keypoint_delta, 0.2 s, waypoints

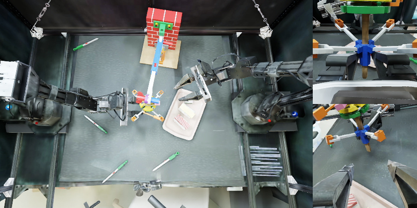R 98 718 216, -92 24 -32, -27 23 94, 46. L -29 756 166, 99 15 0, 0 0 -100, 20. Camera 877, 1 97 23, 100 -1 0

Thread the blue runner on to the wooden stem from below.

R499500499502499497499501506 L506485500500496520500496480
